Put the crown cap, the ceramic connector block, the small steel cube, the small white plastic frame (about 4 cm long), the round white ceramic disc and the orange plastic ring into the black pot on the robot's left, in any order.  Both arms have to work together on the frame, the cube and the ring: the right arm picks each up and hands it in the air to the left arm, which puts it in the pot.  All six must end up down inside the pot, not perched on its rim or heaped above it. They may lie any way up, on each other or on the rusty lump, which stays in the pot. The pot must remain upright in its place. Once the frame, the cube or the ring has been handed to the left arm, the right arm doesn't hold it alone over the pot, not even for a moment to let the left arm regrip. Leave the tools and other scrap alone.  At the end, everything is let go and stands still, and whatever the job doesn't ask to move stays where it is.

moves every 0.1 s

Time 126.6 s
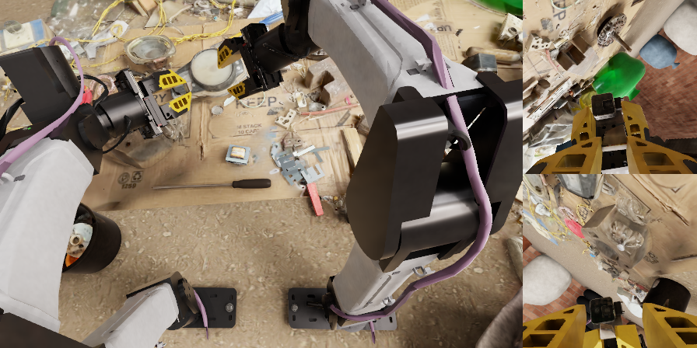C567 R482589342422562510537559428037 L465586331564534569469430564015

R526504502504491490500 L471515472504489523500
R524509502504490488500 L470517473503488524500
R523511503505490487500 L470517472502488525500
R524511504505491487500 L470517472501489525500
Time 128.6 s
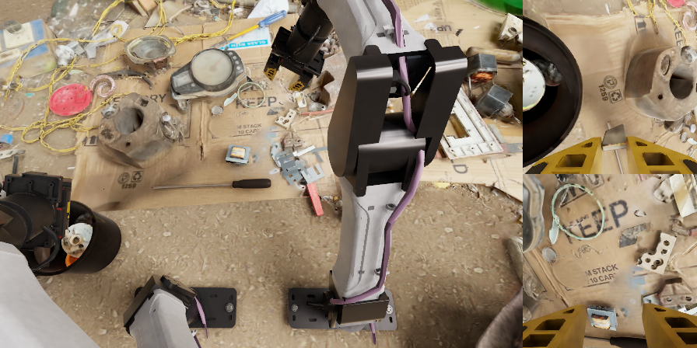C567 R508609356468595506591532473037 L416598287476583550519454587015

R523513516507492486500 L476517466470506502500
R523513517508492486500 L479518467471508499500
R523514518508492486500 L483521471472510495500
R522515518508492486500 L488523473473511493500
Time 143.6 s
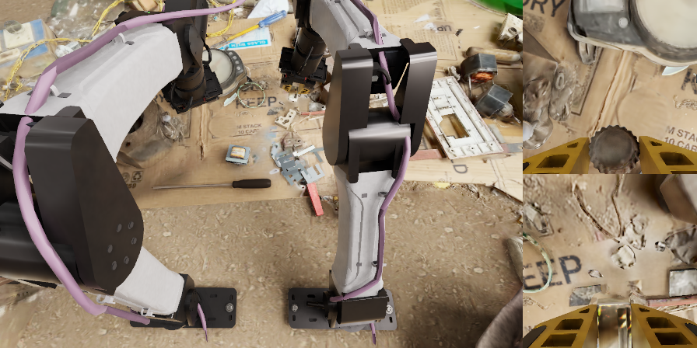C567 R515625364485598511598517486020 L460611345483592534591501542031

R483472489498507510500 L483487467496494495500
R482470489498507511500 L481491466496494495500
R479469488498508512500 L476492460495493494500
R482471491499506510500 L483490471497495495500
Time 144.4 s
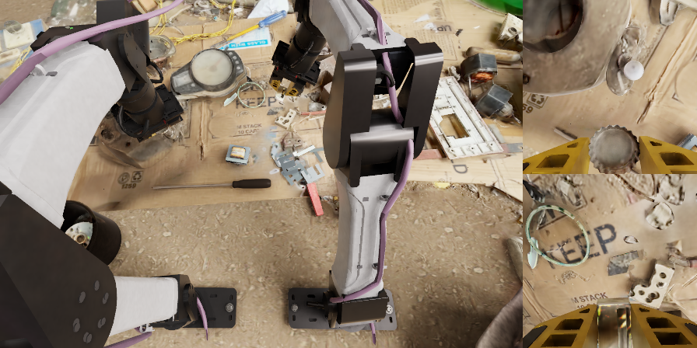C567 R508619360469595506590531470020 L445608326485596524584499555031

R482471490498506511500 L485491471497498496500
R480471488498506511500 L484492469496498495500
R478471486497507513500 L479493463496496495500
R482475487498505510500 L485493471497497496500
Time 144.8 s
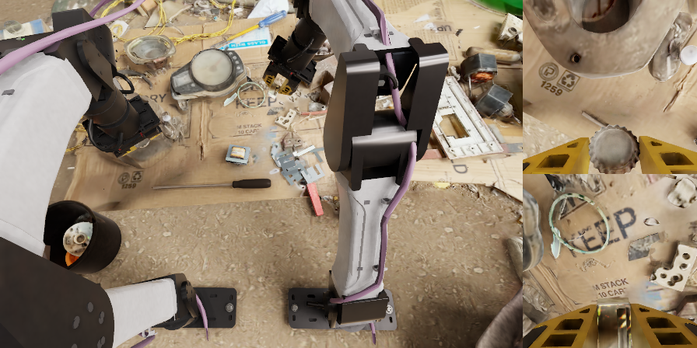C567 R503615358461592506585538463020 L437606317487597519580499559031

R482476486497505510500 L487493471497498496500
R481477486496506511500 L485493469496498495500
R478478484495507512500 L479493462496496494500
R482480487496505510500 L486493470497497496500
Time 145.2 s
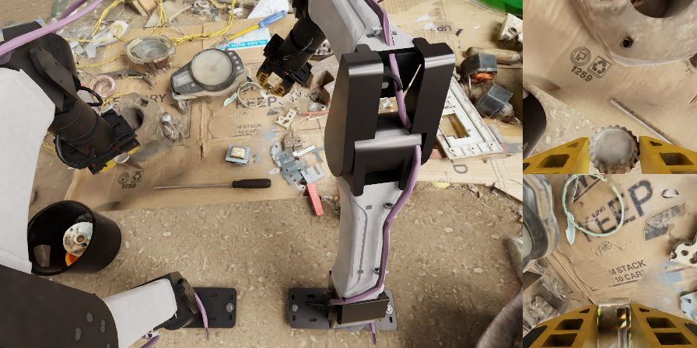C567 R500612356455589504580542457020 L431605310489598515577500563031

R482478487497505511500 L489493471497499496500
R481476488497506512500 L488493470497499495500
R479475486497507513500 L480493463496497495500
R482477489498505510500 L487493472497498496500
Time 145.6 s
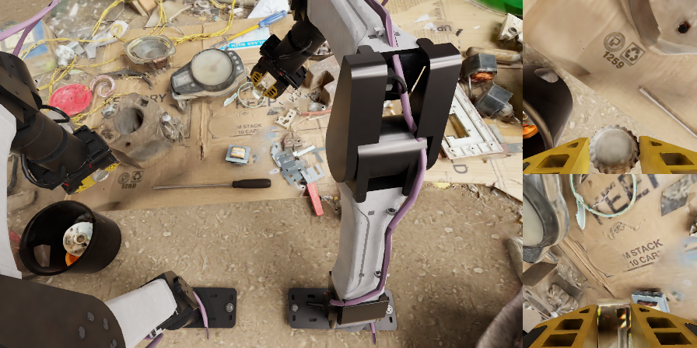C567 R495609352447585502572547448020 L423605299491599508573500569031

R481476490498505511500 L489491473498499496500
R480477490498506512500 L487490472498499496500
R479476487497507513500 L479489466498496496500
R482478489498505511500 L485488476499498498500
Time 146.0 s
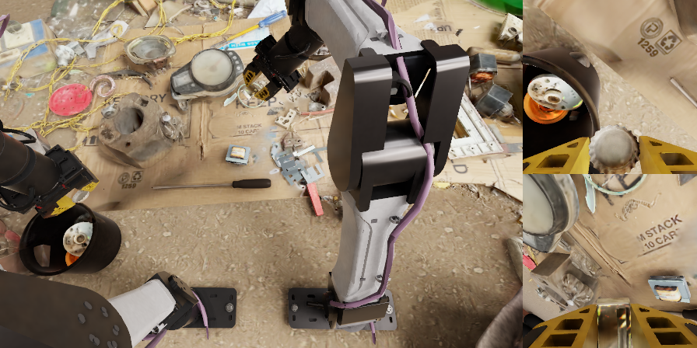C567 R491607350440580502564550442020 L417604289495600504569501573031

R481475491499506511500 L486491478499500498500
R480476491499506512500 L484495476498500497500
R479476488497507513500 L477498468497497496500
R483478491499505511500 L483498478498498497500
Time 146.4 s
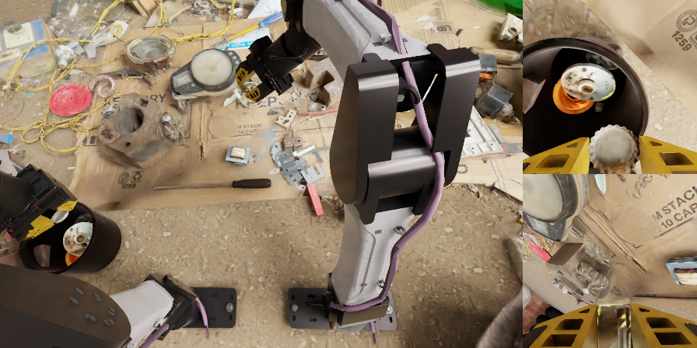C567 R487604348434575504556552436020 L411604282497600501566501575031

R482476492499506512500 L489509484
R481476491498506513500 L492519486500501499500
R479475489497507514500 L492528484
R482477492499504511500 L493521489
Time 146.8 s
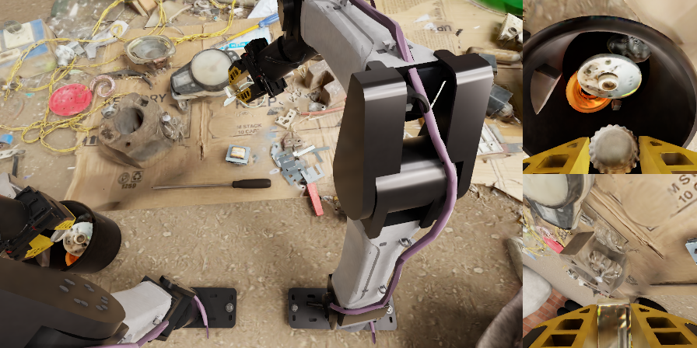C567 R483601345428569506546554429020 L409611274501600498565501576031

R483476492500503510500 L493519499
R484477492501503508500 L493518504
R484478489501503508500 L496520504
R485478489501502507500 L496518503
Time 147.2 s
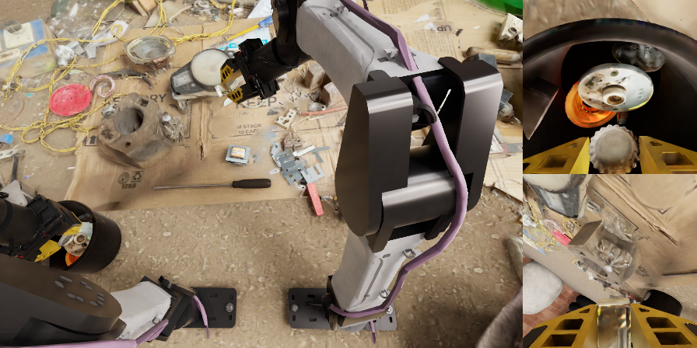C567 R479599343424565507540555426020 L408617274501600498566501575031

R487479492502501507500 L496514503
R489481494502501506500 L496511503
R490484493501501505500 L496510503
R491484493501500505500 L497510503
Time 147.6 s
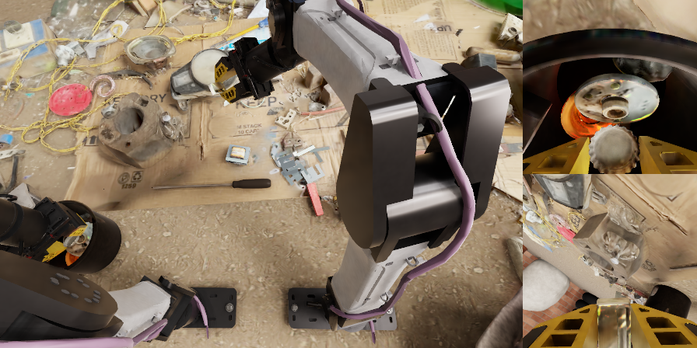C567 R477597343423563508536555425020 L407621274500600499566501575031

R491483492502500505500 L498510502
R491483492502500505500 L499509502
R493484493502499504500 L499506501
R494485494503499504500 L499503501
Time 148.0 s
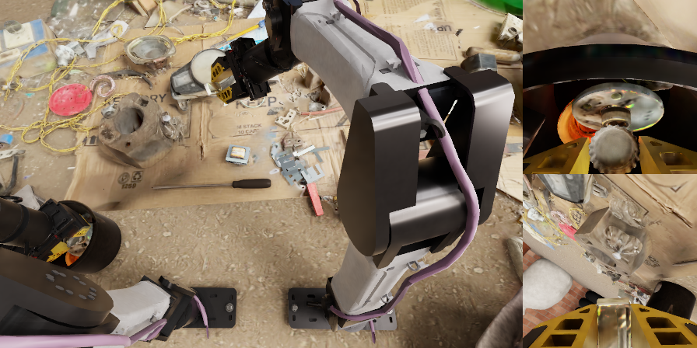C567 R475596342422562509535555424020 L407624274499600499566501575031

R495486495503499503500
R496487496503499503500
R496487495503498503500
R496487495503498503500
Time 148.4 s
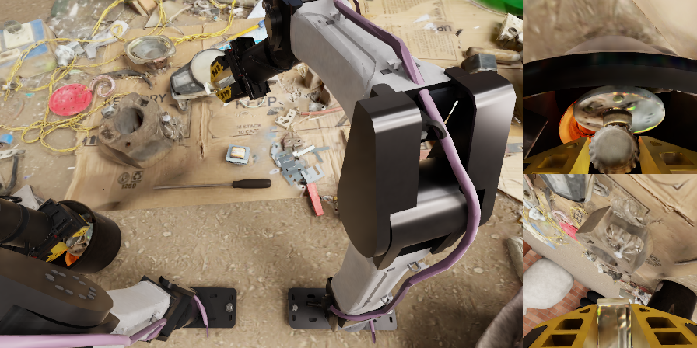C567 R475595341421561509534555424020 L406624274499600499566501575031

R497488496503498503500
R497492497502499502500
R499498498
R499502499
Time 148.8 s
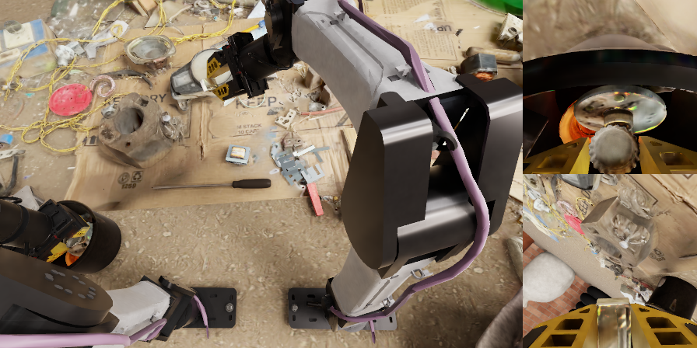C567 R474592340420559510534558426020 L406624274499600499566501576031

R500503500
hold
hold
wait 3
L500500500499500499514
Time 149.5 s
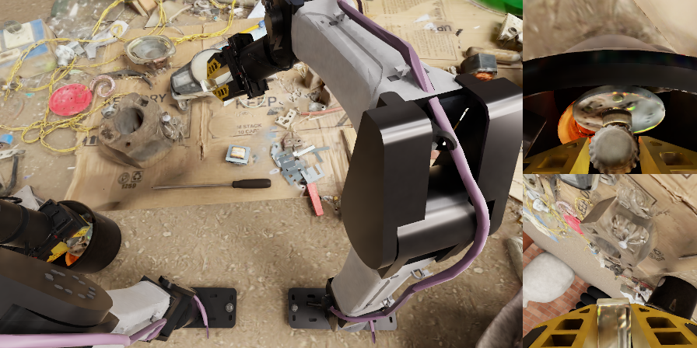C567 R474592340420559510534558426020 L406624274499600499566501576033

L500500500499500500507
L498486502
L495472503
L494462504504496503500
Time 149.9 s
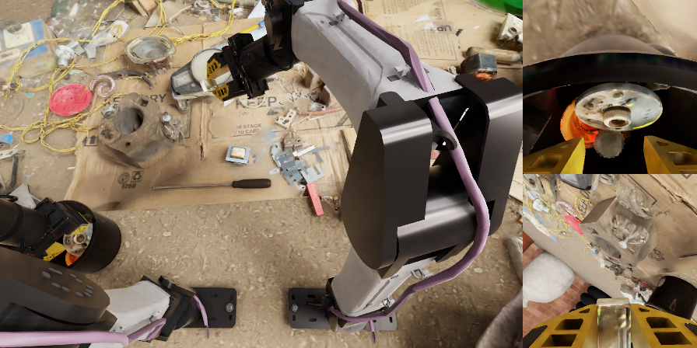C567 R474592340420559510534558426020 L405621275500600499565501576038

L496459504507492506500
L503463502512488507500
L506465503515484509500
L508466508519483509500
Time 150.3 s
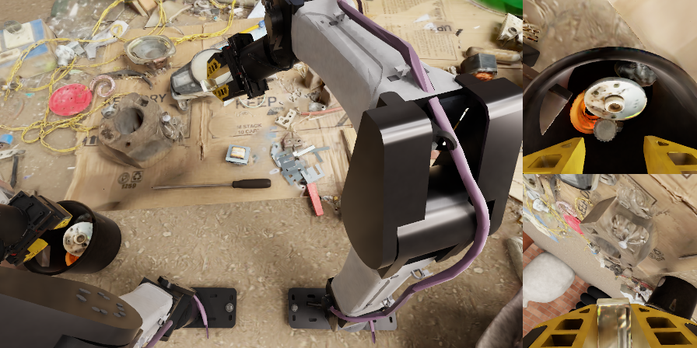C567 R474592340420559510534558426020 L405610275491599510558497581038

L511471512520483508500
L515476516522484506500
L515477520524485505500
L518477525526487503500
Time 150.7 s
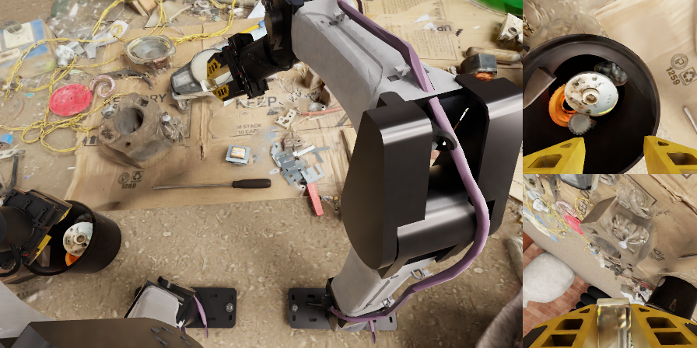C567 R474592340420559510534558426020 L410605277483596524547486587038

L519476529528488502500
L522478533529491499500
L524479535529492496500
L525479536528494492500
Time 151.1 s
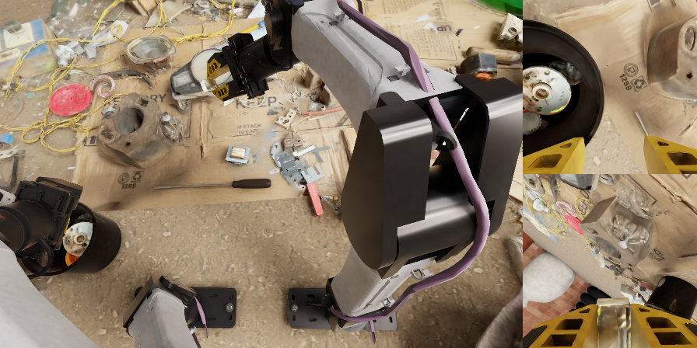C567 R474592340420559510534558426020 L419600285481586548538462584038

L526479537528496489500
L527479538527497486500
L528479538525499484500
L528478537523501482500
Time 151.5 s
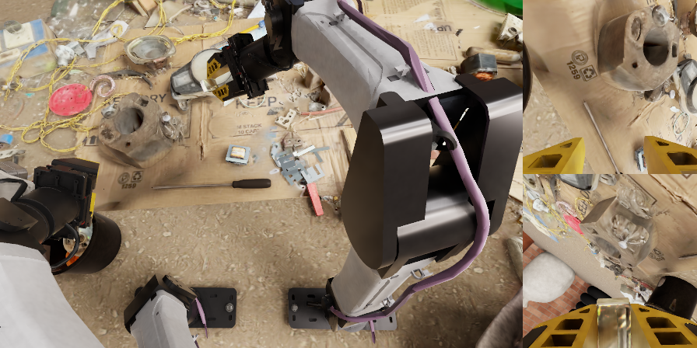C567 R474592340420559510534558426020 L428597295492576565528439574038

L527478536522501480500
L528478535519502478500
L529478534517504477500
L528478533514505476500
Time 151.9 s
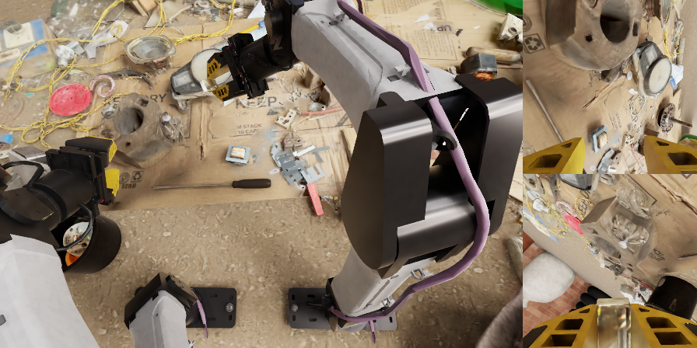C567 R474592340420559510534558426020 L437594304509566575514425564038

L527479532512505475500
L528479531510506475500
L528477530509507475500
L528476530507507475500
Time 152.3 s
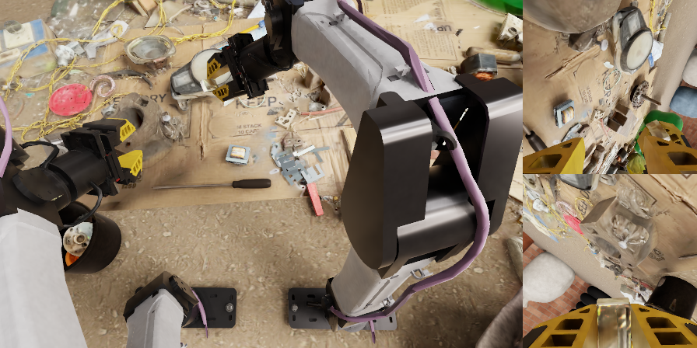C567 R474592340420559510534558426020 L445593312530557576496421561038

L527475529506508475500
L527473529505508476500
L526471529504509476500
L527472528502509477500
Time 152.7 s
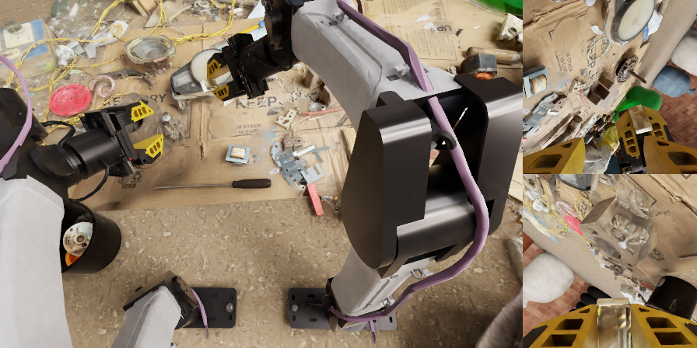C567 R474592340420559509534558426020 L453592318547550573482425563038

L527473527501510477500
L527476524499510478500
L524478522499509479500
L519480517500507483500
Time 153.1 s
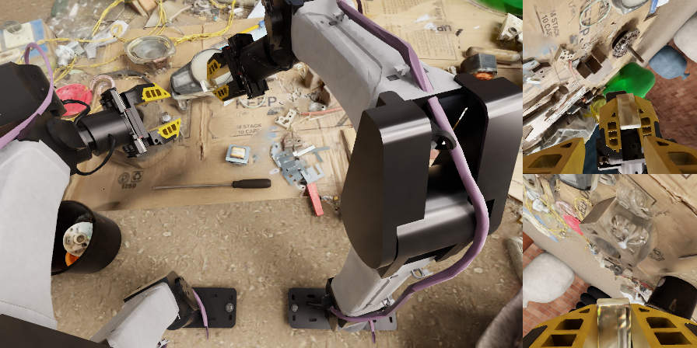C567 R474592340420559509534558426020 L461590326565541565470435570038

L517482514501506487500
L515483513502505491500
L513484512502505493500
L511485512503504494500
